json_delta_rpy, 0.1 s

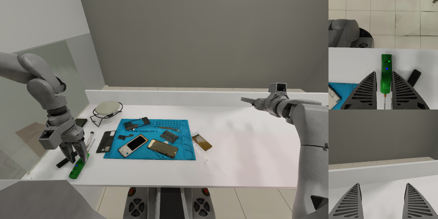R 402 -486 176, 89 -19 -43, -21 -98 0, 119. L 110 409 54, -15 -1 -99, -1 100 -1, 42. Base. Camera -235 26 581, 81 0 -59, 0 -100 0

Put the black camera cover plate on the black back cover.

{"left": {"position": {"x": 12.5, "y": -10.6, "z": 7.2}, "rotation": {"roll": 0.1, "pitch": -0.6, "yaw": 5.4}, "grip": 0.31}}
